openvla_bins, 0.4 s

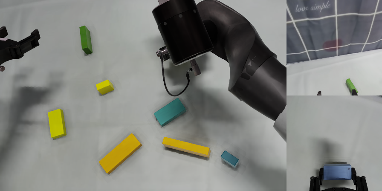R 82 -96 737, 11 -4 99, 92 -38 -12, 60. L -247 -119 715, 33 -59 74, 94 13 -31, 71. Camera 710, -25 -33 -91

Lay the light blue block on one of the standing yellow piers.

127 128 128 128 128 128 255 128 128 128 128 128 128 255
